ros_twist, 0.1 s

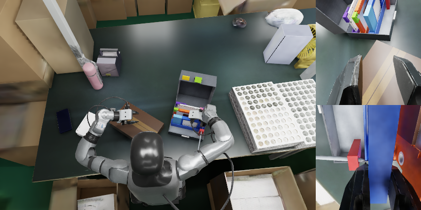R 278 -280 108, 3 1 -100, 95 -30 2, 18. L 278 78 237, 15 -82 -55, -95 2 -30, 36. Camera -131 -30 1120, 47 0 -88, -5 -100 -2

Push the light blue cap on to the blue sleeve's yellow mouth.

right_twist: {linear: {x: -0.004, y: -0.010, z: 0.080}, angular: {x: -0.01, y: -0.01, z: 0.03}}
right_gripper: {position: 0.031}
left_twist: {linear: {x: 0.000, y: 0.000, z: 0.000}, angular: {x: 0.00, y: 0.00, z: 0.00}}
left_gripper: {position: 0.036}
